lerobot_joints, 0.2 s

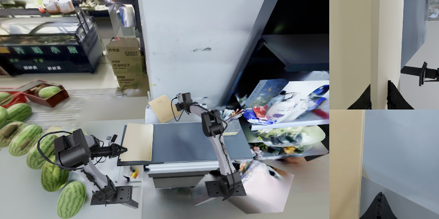R joints 15 155 121 -10 -8 -8, 642 -121 -12, 65 31 -69, 43 -90 0, 0. L joints 27 107 42 -48 60 37, 237 264 47, 21 -87 -45, -9 -47 88, 13. Camera -115 36 885, 62 -4 -78, -5 -100 0
{"right_j1.pos": 14.5, "right_j2.pos": 154.9, "right_j3.pos": 120.8, "right_j4.pos": -10.0, "right_j5.pos": -8.2, "right_j6.pos": -8.0, "right_grip.pos": 0, "left_j1.pos": 26.7, "left_j2.pos": 106.7, "left_j3.pos": 42.3, "left_j4.pos": -48.3, "left_j5.pos": 60.0, "left_j6.pos": 37.1, "left_grip.pos": 14}

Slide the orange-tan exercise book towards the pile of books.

{"right_j1.pos": 14.6, "right_j2.pos": 156.0, "right_j3.pos": 121.1, "right_j4.pos": -9.9, "right_j5.pos": -7.8, "right_j6.pos": -7.5, "right_grip.pos": 0, "left_j1.pos": 26.7, "left_j2.pos": 108.0, "left_j3.pos": 42.1, "left_j4.pos": -46.4, "left_j5.pos": 60.2, "left_j6.pos": 37.8, "left_grip.pos": 13}
